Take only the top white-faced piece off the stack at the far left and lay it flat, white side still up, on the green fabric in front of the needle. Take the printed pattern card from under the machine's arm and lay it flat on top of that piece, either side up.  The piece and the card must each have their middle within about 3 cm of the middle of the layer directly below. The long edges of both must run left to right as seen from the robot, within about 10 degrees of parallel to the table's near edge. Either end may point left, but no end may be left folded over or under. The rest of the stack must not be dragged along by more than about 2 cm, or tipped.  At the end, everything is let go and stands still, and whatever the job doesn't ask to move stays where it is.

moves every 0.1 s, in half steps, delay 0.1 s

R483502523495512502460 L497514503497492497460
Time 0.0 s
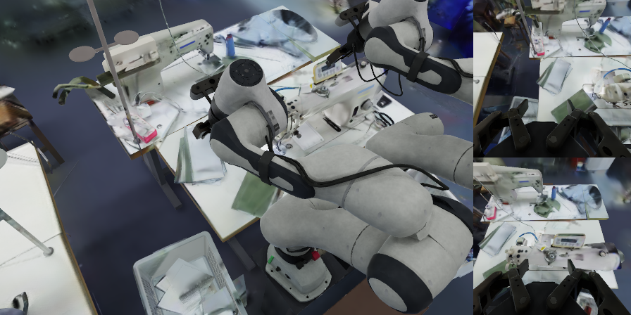C553 R584685495473587541582498558086e655640362 L482692421476590537582498558086e579640308

R465504548488526503460 L492528508497484492460
R460504555487528505460 L490530507497482492460
R449502571482534505460 L486538511495478491460
R443500584480538506475 L483542514496476489475
R452496577482534505484 L485536515495478491483
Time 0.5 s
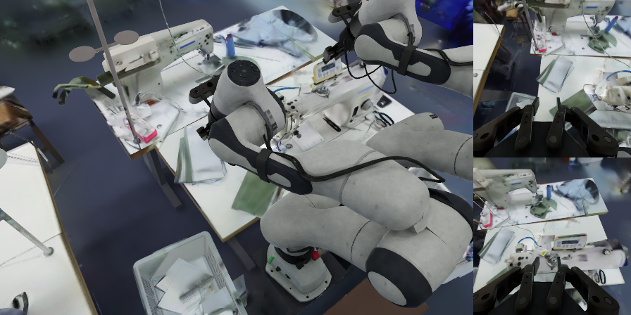C553 R578687502477590538590504543027e649631370 L481698421477592532575496566027e577637311

R450496583482536505500 L484538517496476489500
R446496587482540505500 L483540519497474488500
R453492575484534506500 L486532518498478490500
R447494579484536506500 L484534517496478489500
R443494584482538507500 L483534519497476488500
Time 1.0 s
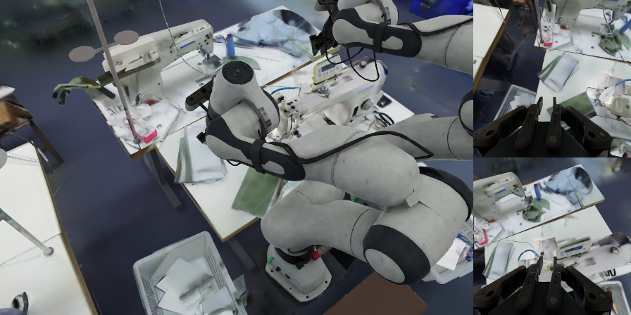C553 R570688513482593533596509526027e638620384 L479704422478594527567495574027e575631317

R452492573483534508500 L486526518498478490500
R448494578482536507500 L484528521499476488500
R444496580479540508500 L481532522497474488500
R453494567482534507500 L484526521498478490500
R447496570482536507500 L481530522497476488500
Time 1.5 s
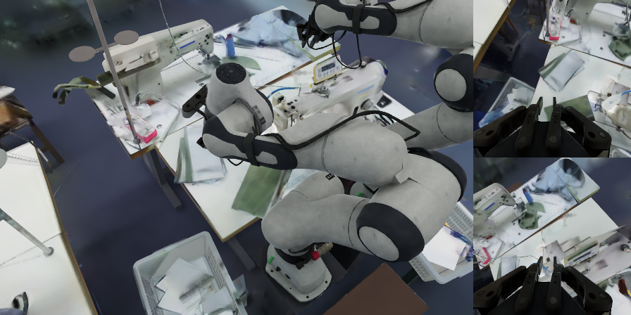C553 R562689525485595529599514503027e628614399 L478711423481596522557493582027e572626324

R444498576480538506500 L481534522497474488500
R452496564482534507500 L484526521498478490500
R449500571480536506500 L481532522497476488500
R446506577478542505500 L480536524497474488500
R458504560481534503500 L483528523498478490500
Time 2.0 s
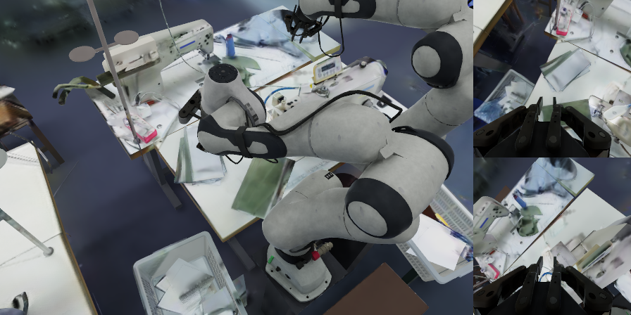C553 R553691537488597521596517478027e620613417 L476718425485597516544492590027e567620333

R457516562480536500500 L480534524497476488500
R459528563477538498500 L482538525497472488500
R465546559475544493500 L480544526496470485500
R467560560473546488500 L479548528496468485500
R471574555472546485500 L478550530497468483500
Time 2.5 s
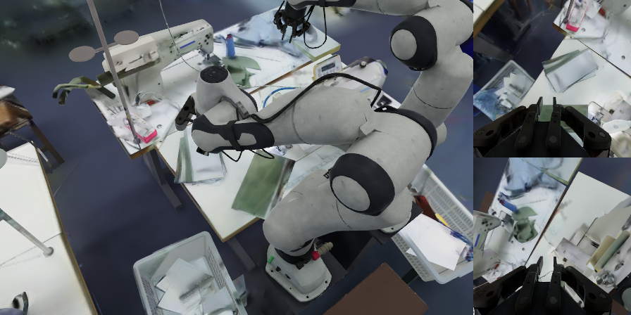C553 R547698543492599510589512456027e613616433 L474725426489599511530492595027e561617341

R473580551470546484500 L475552531497466483500
R479554541479532488500 L480538526497476488500
R481554538480532487500 L480536526497476488500
R482558531481532485500 L481536527497474488500
R485542524484528486500 L485528524498478490500
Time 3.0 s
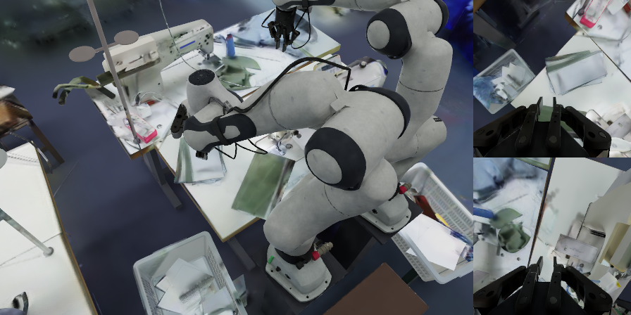C553 R543713549499600494577497437027e606623450 L471733429495600507515494599027e551613351

R487554520484526486500 L485530524498478490500
R491566516484526486500 L487532525498478490500
R495574511484528486500 L487534525500476491500
R498582504486524487500 L487540525498476490500
R501584498489522491500 L485544524499476488500
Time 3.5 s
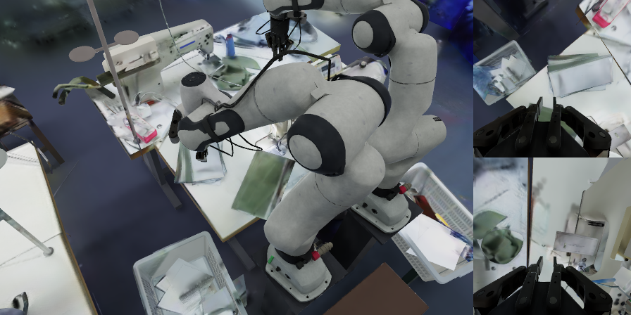C553 R542727549504599483566485427027e602631460 L470739430500600504502496600027e544613357

R501584492491520491500 L485548524499478488500
R500558496494516495500 L488536523500482491500
R498560490495514496500 L488542521499482493500
R500564485496514498500 L493546521499482493500
R501576478496516498500 L493554521500482491500
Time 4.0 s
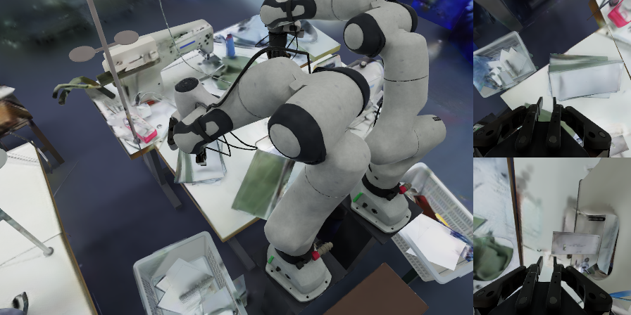C553 R543742547507597477560478423027e599636465 L469747432505600501492499600027e537613364

R500562480498514499500 L494544519501484494500
R502568477496514498500 L494548517501488494500
R500570476496514498500 L496550518502488496500
R501576474496514498500 L499554517502490496500
R501564478497512501500 L500544515502490496500
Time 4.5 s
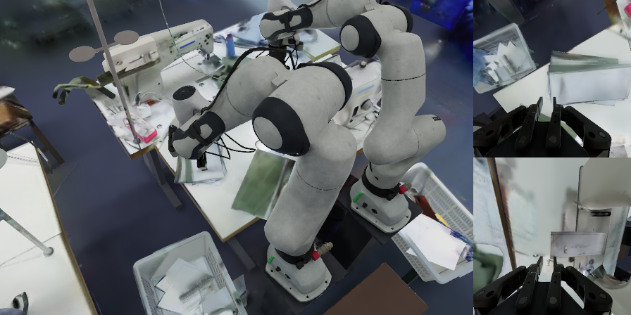C553 R544756543507596474555474420027e598639468 L469756432507600501487500599027e530615369

R501558478499510502500 L502542514502492496500
R502546481502508501500 L501536513502492496500
R501538483502506501500 L500530515503492499500
R498532484502506501500 L500526515503492499500
R499526487502506501500 L500522515503494499500
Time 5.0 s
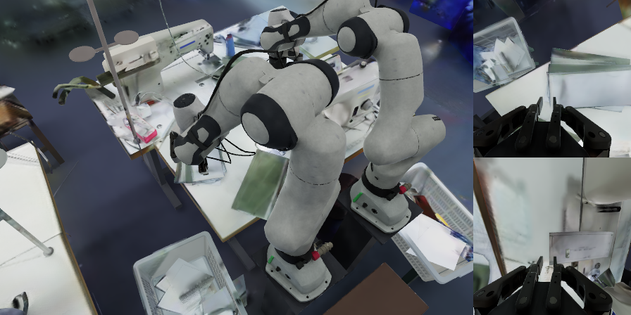C553 R545766540506596473554474420027e597641469 L469763432508600500485501599027e525616373

R499522488502506501500 L501518513503494499500
R498520490502506501500 L501516513503494499500
R498518490502506501500 L501514513503494499500
R498516490500506500500 L501514513503494499500
R498516490500506500500 L501514513503494499500
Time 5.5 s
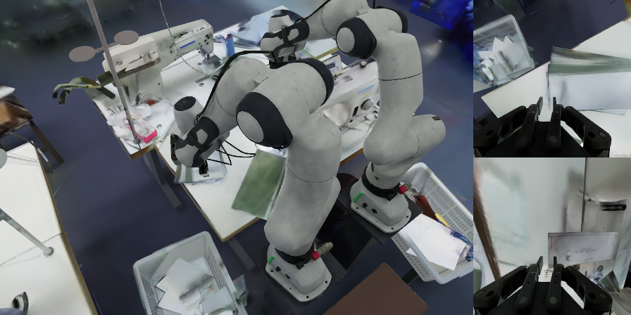C553 R545770539506596473554474420027e596641470 L469766433509600500484501599027e523617375

R498512495502506501500 L501512513503494499500
R497508497502506501500 L501508513
R496504498502506501500 L501506513
R496500498502506501500 L501504513
R496498498502506501500 L501502513
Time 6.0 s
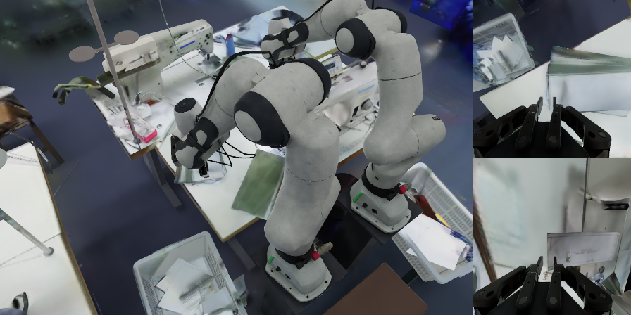C553 R546772538507596472554473420027e596642470 L469767433509600501483501599027e522617375

R496498498502506501500 L500502511
R497498497 L499502508
R500498496 L498502504
R500496496
R502494496
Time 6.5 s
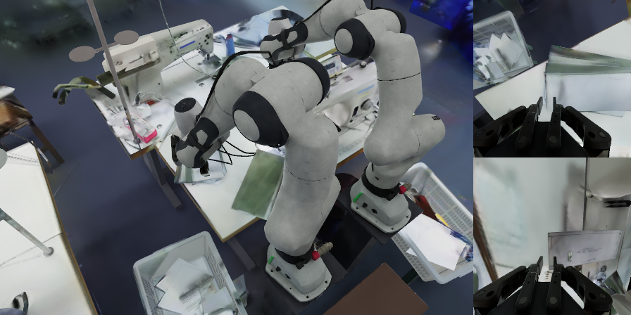C553 R545773538506596473552474418027e596642470 L469767434509600502481500598027e522618376

R503494499
R503494499
R503494499
R501496498
hold
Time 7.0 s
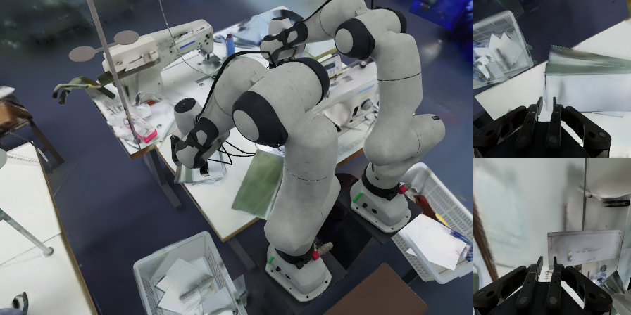C553 R545772538506596473551474418027e596641469 L469767434509600502481500598027e522618376

hold
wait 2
R501514498 L503514497
R502526496 L507526494
R502534495 L510536493500498500500
R502532496 L512536492
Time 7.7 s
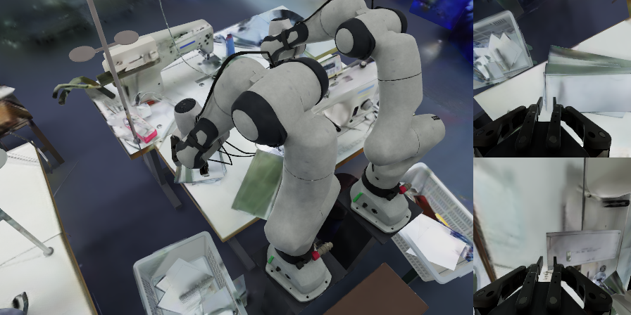C553 R546773537506596473551474418027e596641469 L469769434509600502481500598027e521618377

R500534500 L512534492
R497532503 L510528493
R496532505 L509524495
R496534505 L509522495
R496534505 L509522495
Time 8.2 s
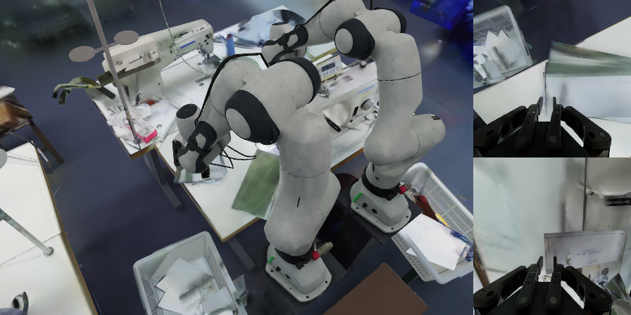C553 R546777536506596473551474418027e595642470 L470774434509600502480500598027e518620379

R497534503 L509522495
R496528505 L509516495
R496522505 L507512494
R495516506 L507506494
R494514508 L506504496
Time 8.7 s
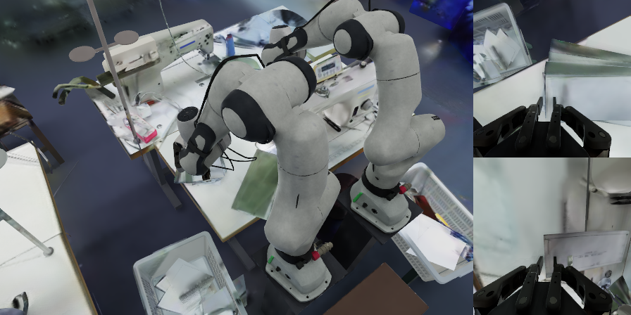C553 R546779535506596473551474418027e595643471 L470776434509600502480500598027e516621381

R494514508 L506502496
R494514508 L506502496
R495512506 L506502496
R495510506 L506502496
R495510506 L505502498
R495510506 L505500498
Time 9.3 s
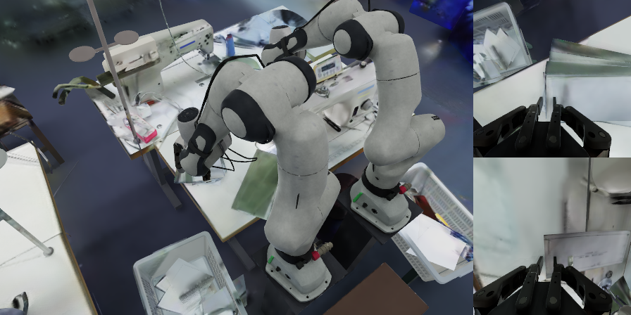C553 R546780535506596473551474418027e595643471 L471777433509600502480500598027e516621381

R495510506
R495510506
R495510506
R495510506
R495510506
R495510506
